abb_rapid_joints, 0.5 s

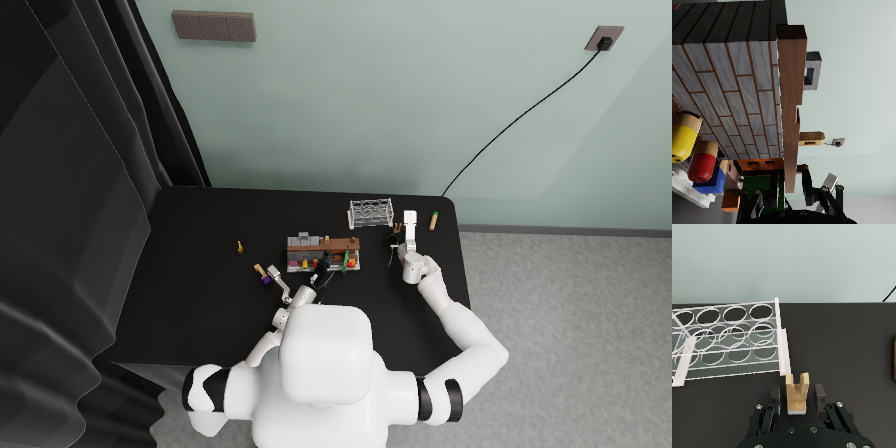R joints 40 43 -58 -81 69 15 -28, 633 -251 63, 86 6 -50, 6 -100 -1, 35. L joints 3 14 35 -99 -97 -12 -2, 476 2 134, 91 -42 1, 0 0 100, 24. Camera -137 -11 1309, 53 0 -85, 3 -100 3
T_ROB_R: MoveAbsJ [40.0,42.6,-57.9,-80.6,69.4,15.1,-27.6], vmax, fine, tool0;
T_ROB_R: g_MoveTo 35.0;
T_ROB_L: MoveAbsJ [3.2,14.0,35.4,-99.3,-96.9,-11.5,-2.1], vmax, fine, tool0;
T_ROB_L: g_MoveTo 24.5;

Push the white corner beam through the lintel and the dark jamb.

T_ROB_R: MoveAbsJ [41.3,40.1,-58.5,-76.0,68.4,14.4,-25.8], vmax, fine, tool0;
T_ROB_R: g_MoveTo 35.6;
T_ROB_L: g_MoveTo 24.3;
